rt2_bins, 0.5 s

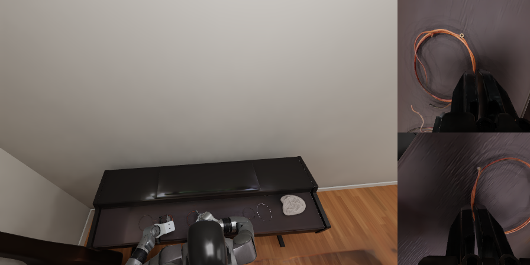R 186 32 19, 17 27 -95, 71 64 30, 2. L 174 217 19, 31 -27 -91, -95 -18 -27, 3. Camera -87 17 1072, 68 -3 -73, -7 -100 -3

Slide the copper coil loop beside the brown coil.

0 128 104 177 142 121 103 162 135 146 173 129 105 132 162
